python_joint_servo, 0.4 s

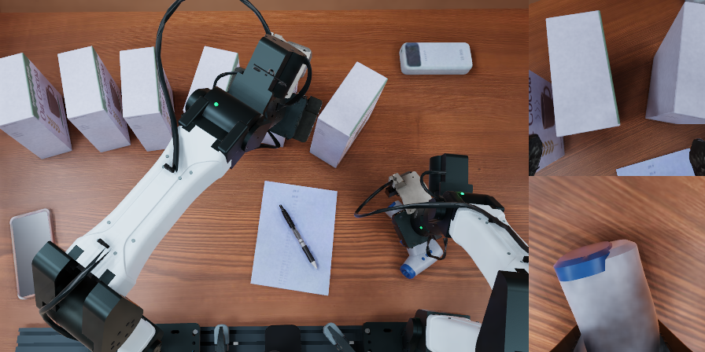R joints -6 83 33 -32 -5 -30, 220 -258 14, 13 7 -99, 40 -92 -2, 35. L joints -36 99 93 -47 -6 -8, 382 0 249, 55 -27 -79, -43 -90 0, 94. Camera 33 26 911, 31 0 -95, -1 -100 -1
right.servo_j([-0.100, 1.455, 0.571, -0.567, -0.090, -0.516])
right.gripper.move(0.035)
left.servo_j([-0.634, 1.726, 1.625, -0.822, -0.102, -0.134])
left.gripper.move(0.094)

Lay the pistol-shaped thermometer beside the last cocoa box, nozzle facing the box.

right.servo_j([-0.096, 1.393, 0.862, -0.885, -0.065, -0.369])
right.gripper.move(0.000)
left.servo_j([-0.407, 1.445, 1.385, -0.903, -0.033, -0.053])
